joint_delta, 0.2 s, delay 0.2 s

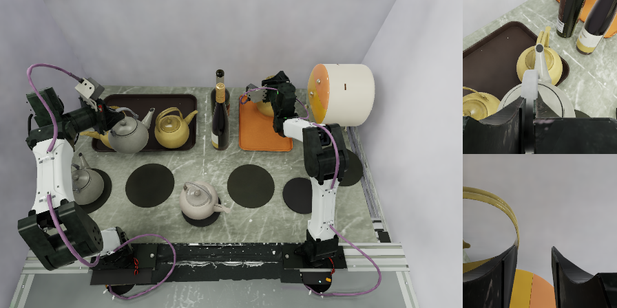R joints 12 126 81 41 4 -91, 627 -220 187, 99 14 -6, 6 2 100, 34. L joints 21 75 67 -27 60 29, 356 303 281, 72 -63 -28, -65 -76 2, 5. Camera -171 -6 925, 52 -3 -85, -1 -100 3

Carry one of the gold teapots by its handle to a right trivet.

R504536543478509504501 L490326304571473453495
